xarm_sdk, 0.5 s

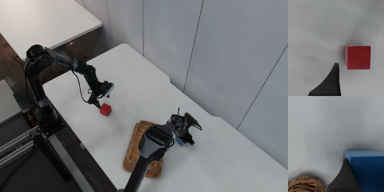R 472 -209 32, 29 -2 -96, -6 -100 0, 50. L 275 224 98, 11 -25 -96, -94 -35 -1, 78. Camera -86 -516 1121, 42 47 -78, 74 -67 0
right.set_servo_cartesian([471.5, -208.9, 31.6, -180.0, -17.2, -3.6])
right.set_gripper_position(428)
left.set_servo_cartesian([275.1, 223.8, 97.6, -179.3, -15.9, -69.9])
left.set_gripper_position(665)

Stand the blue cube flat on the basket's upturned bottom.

right.set_servo_cartesian([461.6, -206.8, 71.1, -180.6, -16.6, -1.6])
right.set_gripper_position(73)
left.set_servo_cartesian([275.1, 224.0, 97.6, -179.3, -15.8, -70.0])
